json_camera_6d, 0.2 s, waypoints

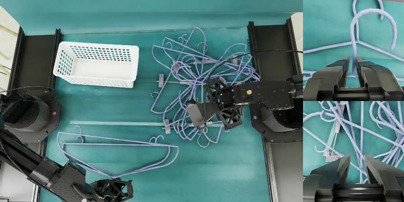R 217 22 682, 2 18 98, -39 -90 17, 16. L -127 274 638, 1 25 97, -99 11 -2, 4. Camera 799, -1 -26 -97
{"right": {"position": [0.217, 0.022, 0.682], "rotation": [-0.919, 0.391, -0.054, -0.394, -0.903, 0.171], "gripper": 0.016}, "left": {"position": [-0.127, 0.274, 0.638], "rotation": [0.113, 0.961, -0.254, -0.994, 0.112, -0.016], "gripper": 0.004}}

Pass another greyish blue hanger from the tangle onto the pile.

{"right": {"position": [0.225, 0.030, 0.699], "rotation": [-0.872, 0.487, -0.053, -0.489, -0.856, 0.166], "gripper": 0.017}, "left": {"position": [-0.132, 0.289, 0.662], "rotation": [0.173, 0.955, -0.241, -0.985, 0.169, -0.036], "gripper": 0.000}}
